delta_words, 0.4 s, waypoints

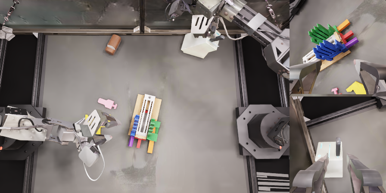R 243 578 329, 48 87 -14, -32 3 -95, 34. L -95 662 3, 71 70 -4, -53 50 -68, 62. Camera 769, 2 98 18, 100 -2 0

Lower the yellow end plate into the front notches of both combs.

R right 0 tipaway 0 open 1 L left 47 down 31 near 12 tipaway 23 cw 16 tipleft 25 open 1
